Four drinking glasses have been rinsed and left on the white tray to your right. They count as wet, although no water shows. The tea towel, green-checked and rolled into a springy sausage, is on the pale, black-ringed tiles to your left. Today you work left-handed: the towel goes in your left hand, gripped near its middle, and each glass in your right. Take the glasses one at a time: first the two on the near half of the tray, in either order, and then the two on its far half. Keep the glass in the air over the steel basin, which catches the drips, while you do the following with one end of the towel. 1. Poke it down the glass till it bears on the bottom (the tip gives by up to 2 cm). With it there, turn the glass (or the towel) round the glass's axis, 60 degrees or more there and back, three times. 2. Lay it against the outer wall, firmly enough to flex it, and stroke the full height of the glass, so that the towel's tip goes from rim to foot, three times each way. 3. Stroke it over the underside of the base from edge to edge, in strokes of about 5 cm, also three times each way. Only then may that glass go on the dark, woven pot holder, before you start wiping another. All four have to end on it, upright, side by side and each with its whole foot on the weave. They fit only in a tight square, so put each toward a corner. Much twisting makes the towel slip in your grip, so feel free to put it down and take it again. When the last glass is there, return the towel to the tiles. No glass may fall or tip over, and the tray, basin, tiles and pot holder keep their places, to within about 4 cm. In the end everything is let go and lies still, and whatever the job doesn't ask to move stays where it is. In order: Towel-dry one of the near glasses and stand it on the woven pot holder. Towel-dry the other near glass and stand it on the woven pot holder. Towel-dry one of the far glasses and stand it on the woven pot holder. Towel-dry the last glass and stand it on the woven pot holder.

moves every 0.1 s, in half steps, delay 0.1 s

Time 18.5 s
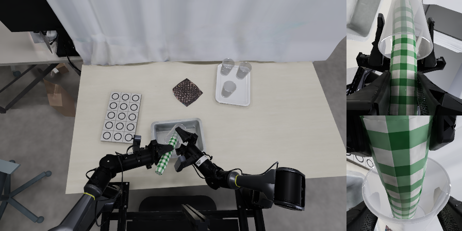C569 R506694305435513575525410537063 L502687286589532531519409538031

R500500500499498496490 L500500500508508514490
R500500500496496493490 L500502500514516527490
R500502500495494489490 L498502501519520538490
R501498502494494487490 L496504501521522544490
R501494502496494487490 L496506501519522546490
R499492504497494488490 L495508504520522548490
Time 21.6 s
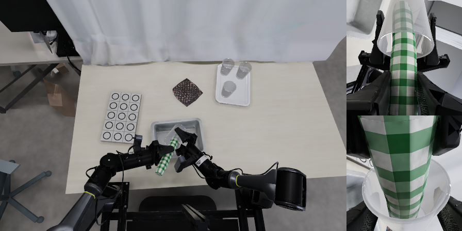C569 R506695304434515574522410538063 L502687286589535528524410537031

R503498503495496489490 L496502507523518543490
R501494504495496489490 L494504508523518545490
R499492504495496489490 L494506508523518545490
R500490506495496491490 L493506510524518547490
R500488508495496491490 L493506512522518548490
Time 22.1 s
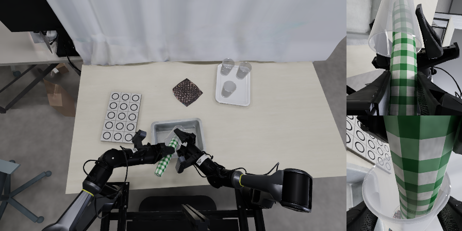C569 R506696303432523570512410542063 L502686285581554521551416518031

R502488508495496491490 L493506512524518547490
R500488508495496491490 L493506512524518547490
R500488508495496491490 L493506510524518547490
R500488508495496491490 L493504510523518545490
R500486508495498491490 L493504512523518545490
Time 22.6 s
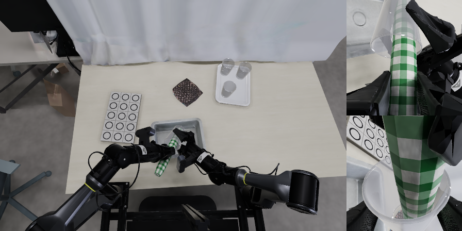C569 R506696303431531566503411546063 L501687285564574519576435498031

R502486508495498491490 L493504512523518545490
R511494530495498497490 L490502507517512531490
R521506550495498504490 L487500504511506516490
R525514566491494511490 L487496499506504500490
R527524565485488513490 L489492497507506494490
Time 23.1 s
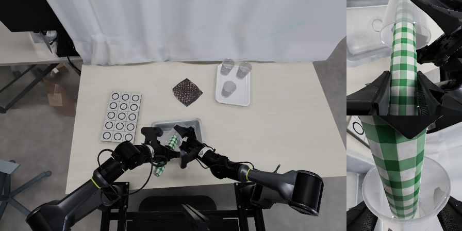C569 R507697308431535563499412548063 L500688285548585520588454485031

R537536556479484512490 L499486488506506490490
R545538548476482511490 L509480481505506488490
R552522514477484513490 L507478459505504488490
R550504486479486514490 L501476439505504488490
R538496479485490513490 L496482449504502491490
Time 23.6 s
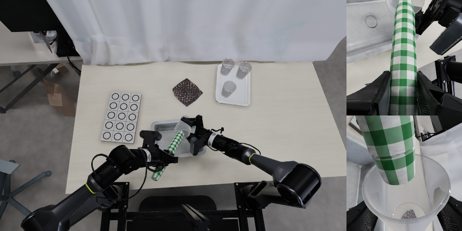C569 R515703317422538549497419559063 L500686279554582518584449480031

R531484477487492514490 L481498468504500491490
R526480480487492514490 L469512480506502492490
R522480483489494513490 L471516485507502494490
R515484494491496511490 L484514502506502492490
R511488501492498509490 L492512517504502493490
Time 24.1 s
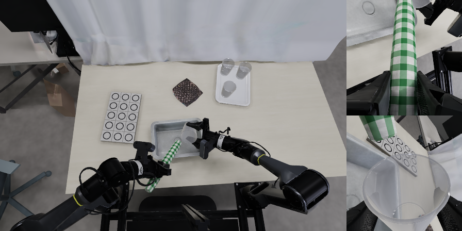C569 R520703311415537538497425566063 L495687272558580517581446479031

R509488508492500509490 L496510524506502492490
R505488511494502508490 L500508523507502494490
R504488513496502507490 L500510521507500496490
R504488515496504507490 L500510521505500496490
R505488517496504507490 L500510521505500496490
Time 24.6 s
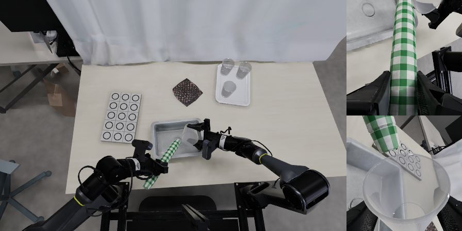C569 R521703309413537533496428569063 L494690274561578517579443477031

R503488518496504507490 L500510521505500495490
R503488518498504507490 L501506516505500496490
R504488520500504506490 L500504515
R504488520502506506490 L501502512
R504488520501506504490 L501502510
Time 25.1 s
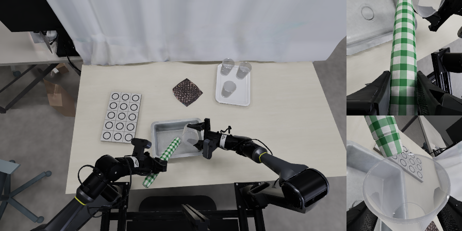C569 R521702309412536531496430571063 L494690275563576517577441476031

R502490516501506504490 L501502510
R503494512 L501502510
R502498508 L500502508
L500502506
hold
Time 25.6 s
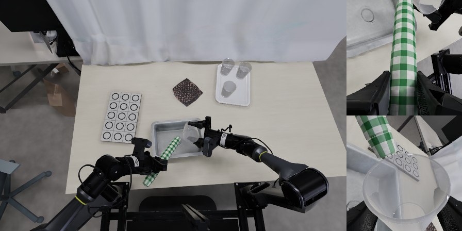C569 R521701311412534534500430571063 L494691276563575518577441476031

hold
hold
hold
L523502516
L547506533
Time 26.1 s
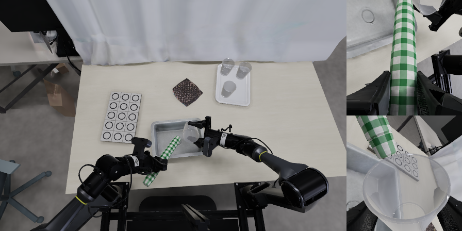C569 R521701311412534534500429571063 L494691277563576518577441476031

L548520551
L539530564
L529536565
L524530556
L518524543
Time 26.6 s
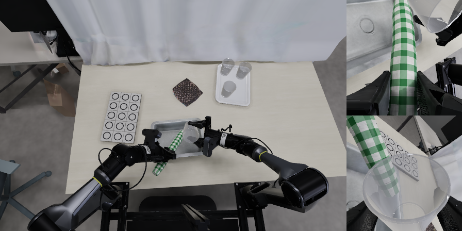C569 R521701311412534534500429571063 L501699287561577517579443477031

L507492502
L497462468
L493450452
L490442436
L489436432
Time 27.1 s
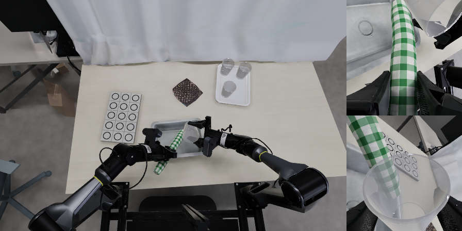C569 R521701311412534534500429571063 L502697286562577518578442478031

L487432433
L489450455
L493468477
L501500512
L507522540
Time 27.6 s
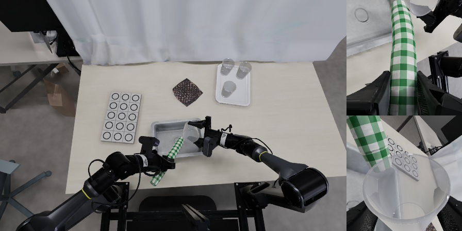C569 R521701311412534534500429571063 L500690277561577517579442478031

L512532551
L514542558
L517546562
L516548564
L513528544
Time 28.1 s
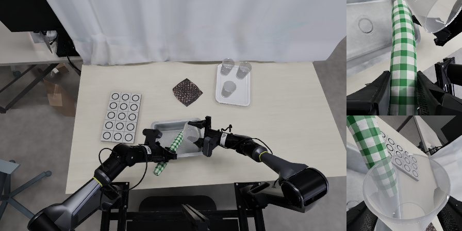C569 R521701311412534534500429571063 L502699287561577517579443477031

L508512523
L500478485
L494456458
L491448446
L490442436
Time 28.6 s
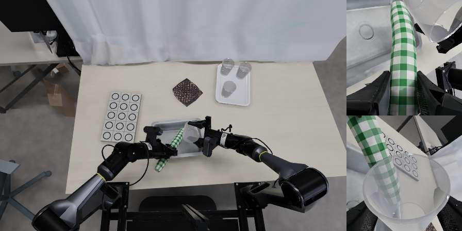C569 R521701311412534534500429571063 L502699289562576518578442478031

L489436432
L487432433
L489450455
L493468475
L501500512
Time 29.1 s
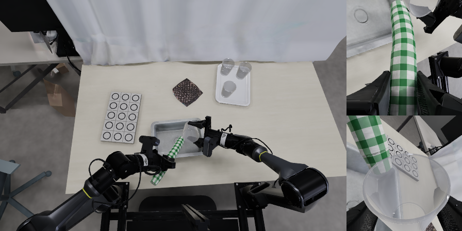C569 R521701311412534534500429571063 L500690277561577517579442478031

L507522540
L510532551
L514542558
L517546562
L518548563
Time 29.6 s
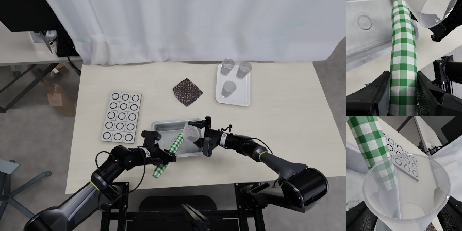C569 R521701311412534534500429571063 L501696285561577517579443477031

L513528544
L508512523
L500480485
L494456458
L491448446
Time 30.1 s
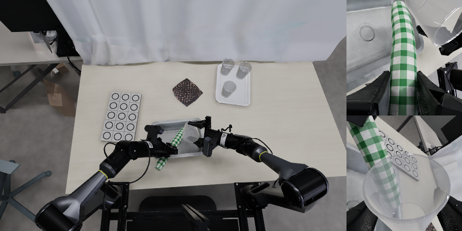C569 R521701311412534534500429571063 L503701291562577518578442477031

L488442435
L487436433
L487432433
L491450455
L493468477
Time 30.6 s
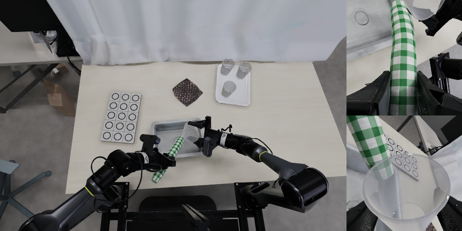C569 R521701311412534534500429571063 L501691278562577517578442478031

L502500514
L507522540
L512532551
L514542558
L517546562
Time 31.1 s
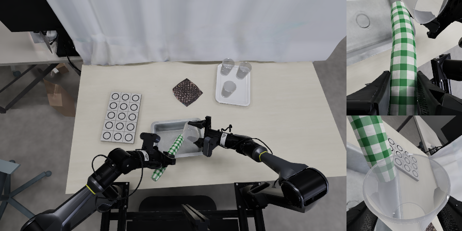C569 R521701311412534534500429571063 L501694282561577517579443477031

L516548564
L513528544
L508512523
R496484514500500508490 L479514506
R491468526502500516490 L452526499
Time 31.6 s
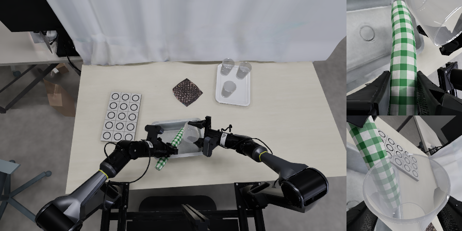C569 R521701311412534534500429571063 L503702292562577517578442477031

R488458532504500520490 L443530497
R491462527461512532490 L453518495513510494490
R495474518418524542490 L464508498528520490490
R499484513385532549490 L470504502540524489490
R501488510375534550490 L473502506545526489490
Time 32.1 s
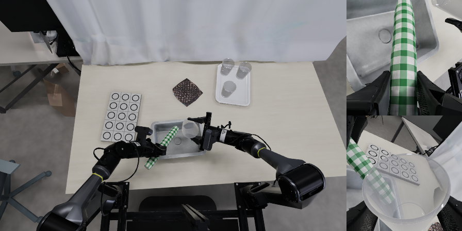C569 R519698314410527533516451586063 L492708293564574522576443469031

R501488510373534551490 L473502508547524491490
R500488508374534553490 L473500508549524490490
R500488508373534551490 L474500505549522490490
R500488506373534551490 L476498505551522490490
R500490508371534551490 L477498507552520492490
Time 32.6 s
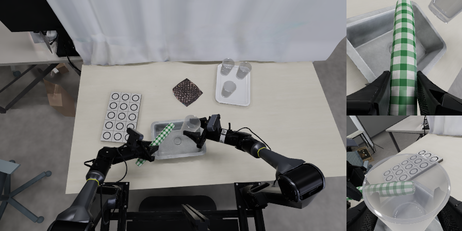C569 R519698314409526533542543580063 L484711297570562536569455443031

R500490508373534551490 L477498507552520492490
R500488506414524535490 L490496503535514492490
R496480514457512525490 L502490499521510492490
R495474520488504516490 L509488495506506492490
R494470523500502515490 L511486495502504491490
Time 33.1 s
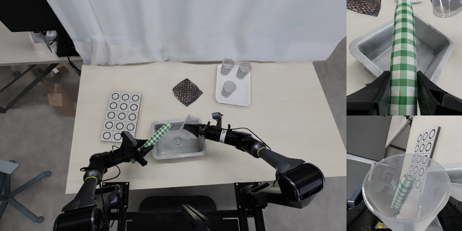C569 R519698314409526533535589528063 L479712298574551544563471428031

R494468524501502512490 L513488494500504492490
R496470522503502512490 L512488492500504492490
R496472522503502512490 L509490495500504494490
R497472519503502512490 L507494496
R497474519503502510490 L503496497
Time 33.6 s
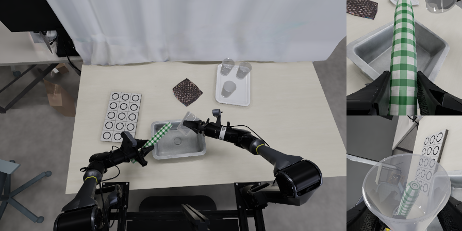C569 R518695317408520533530591527063 L480711298576549543561470427031

R499478517504502507490
R499482513504502505490
R501484510
R501486510
R501486510
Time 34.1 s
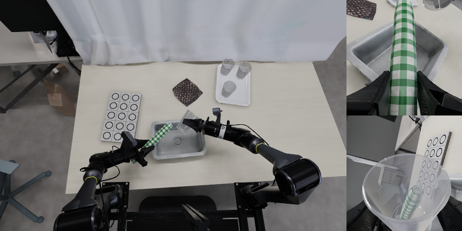C569 R517694318407518533528592528063 L480711298576548543561469427031

R501486510
R500488508
R502492506
R501496502
hold
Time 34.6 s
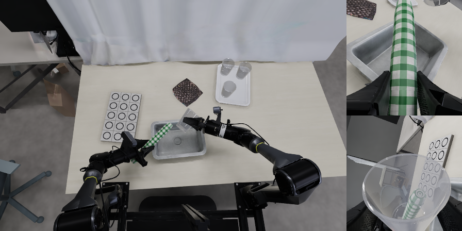C569 R518692319407516534527592529063 L480711298576548543561469427031

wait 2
L519484486501500498490
L539466470
L538468473
L525478493498494499490
L516486512498494499490
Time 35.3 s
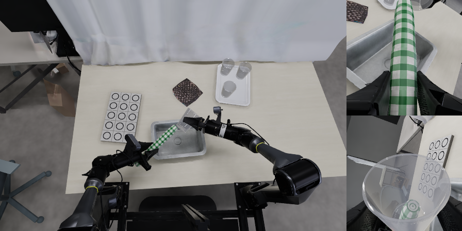C569 R518692319407516534526592529063 L486706293578547542559469425031

L525480499
L536470481
L543468461501494498490
L540468451501492498490
L523476471501492498490
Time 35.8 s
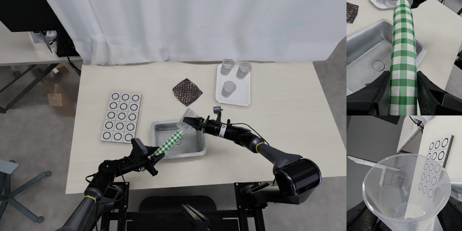C569 R518692319407516534526592529063 L493703287578548540558469425031

L507484494499490498490
L483498530502494501490
L470510554
L456518566507500502490
L453520567506502500490
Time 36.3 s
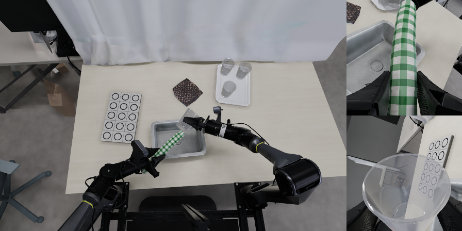C569 R518692319407516534526592529063 L492703288576548543561468428031

L468510549506502498490
L485500527506502498490
L496494516
L517482493
L534472474
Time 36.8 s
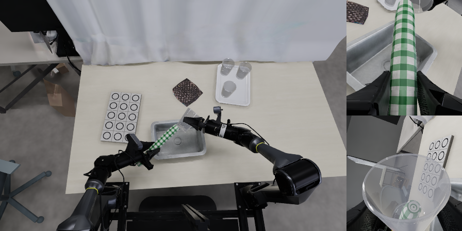C569 R518692319407516534526592529063 L487706294577548542560469426031

L543468454
L543466446499494498490
L526476468499492496490
L508486491499490498490
L500490506504492499490
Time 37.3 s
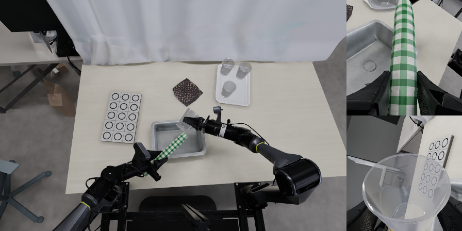C569 R518692319407516534526592529063 L495701284578547541559468426031

L484502532504496501490
L470512554
L456518564
L450522566
L465514545
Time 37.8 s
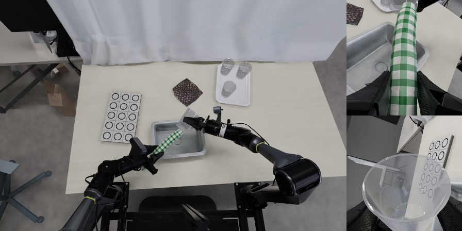C569 R518692319407516534526592529063 L490703291577548543561469427031

L482504526
L496498514
L516486491
L535476471
L543472453
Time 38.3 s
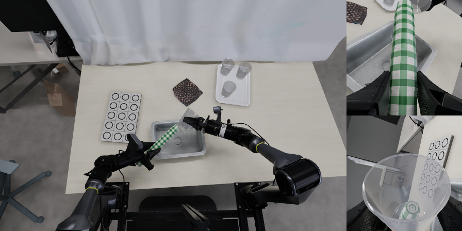C569 R518692319407516534526592529063 L488705293578547542559469426031

L543468446499494498490
L526478466499492498490
L509488489500490500490
L497494505502492501490
L482504530502494501490
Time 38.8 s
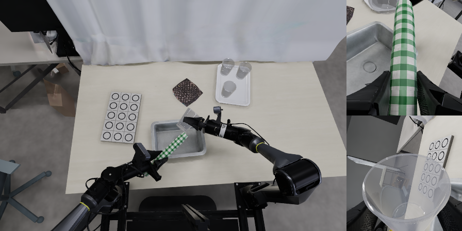C569 R518692319407516534526592529063 L495700284578547542559468426031

L467512553
L456520564
L452524566
L466516547
L483504528
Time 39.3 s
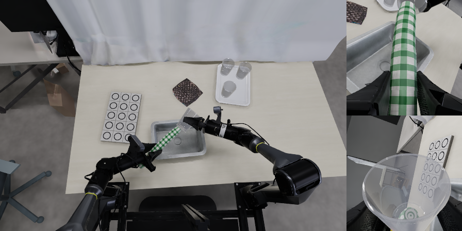C569 R518692319407516534526592529063 L488705293576548544561468428031

L494496514
R518494520510506493490 L497494511
R536486538523510485490 L499494511
R549492557531514477490 L501496510
R554500566535516471490 L501496510
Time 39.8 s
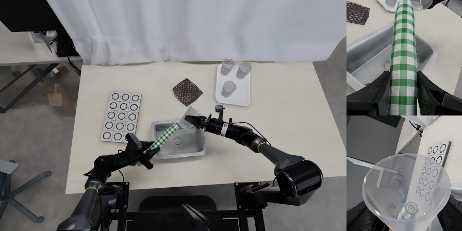C569 R520691322409517538530589533063 L487705295577547543560468427031

R553514570534518467490 L498496509
R553522570532518466490 L498496507
R551532571531516464490
R551540571529514463490
R552546573526514461490
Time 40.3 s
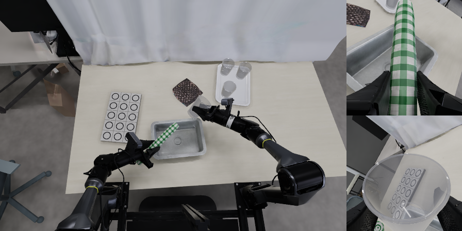C569 R530692335418524551551571548063 L487705296577547544560469427031

R552548575526514461490
R552546575527514463490
R553544576527516463490
R551546577527516463490
R549548578526516461490
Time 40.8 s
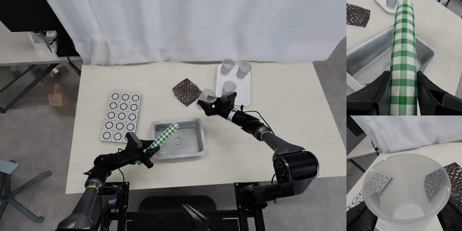C569 R539701349429533562570546555063 L487705296577547544560469427031

R540550574523514462490
R529550567519512465490
R522544556515510471490
R508540541512506476490
R499534532509502481490
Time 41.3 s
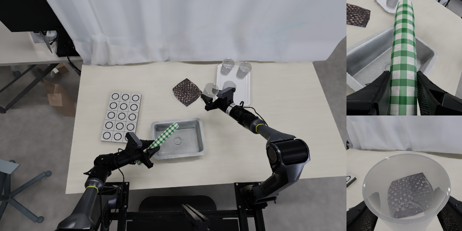C569 R546710361442538572581521555063 L487705296577547544561469427031

R494530524506500486490
R495524520505502488490
R494522516503502489490
R496520516503502489490
R496520514504502491490
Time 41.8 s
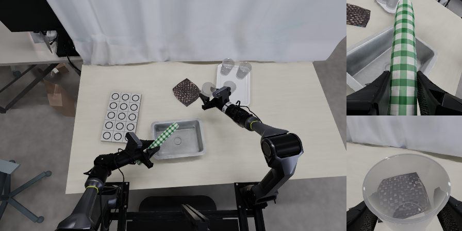C569 R544714365445539574582511555063 L487705296577547544561469427031

R496520514504500491490
R498518513502502493490
R498512509
R502506506
R503504503
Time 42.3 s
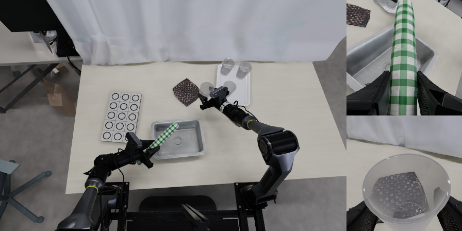C569 R543717367447540575583506556063 L487705296577547544561469427031

R503506503
R501506504
R501504504
hold
hold
